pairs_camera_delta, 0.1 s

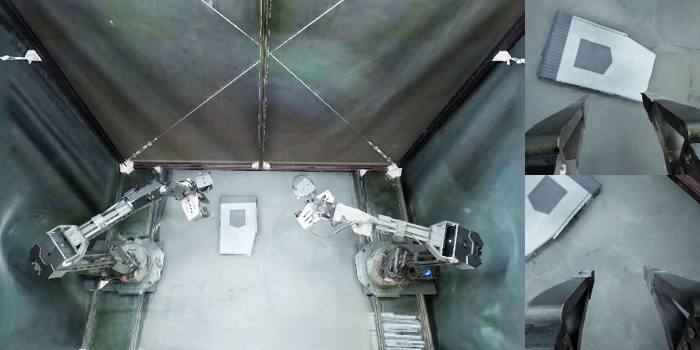R 134 118 1121, -42 1 91, 72 -60 34, 46. L -187 118 1112, 57 36 74, 32 73 -60, 52. Camera 1247, 2 -45 -89

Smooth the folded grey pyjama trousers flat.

R: position x=+0 y=+0 z=+0 grip=+1 | L: position x=-11 y=+9 z=+3 rotation rx=+1.6 ry=-0.7 rz=-1.3 grip=+1
